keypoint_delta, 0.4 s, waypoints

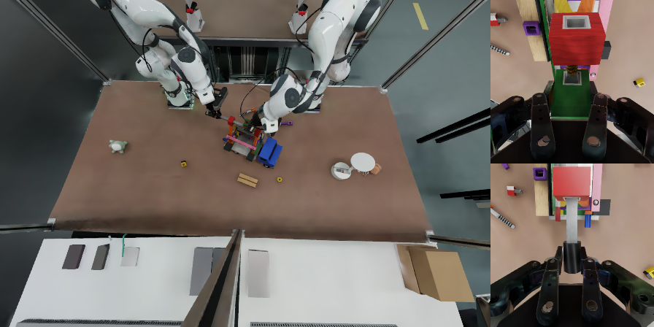R -159 772 554, 18 98 -7, -42 2 -91, 24. L 17 762 472, -44 88 20, -44 -2 -90, 40. Camera 1053, 0 95 31, 100 0 0

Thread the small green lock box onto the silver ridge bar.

R497498494496499485517500529 L474504507520502536485500464
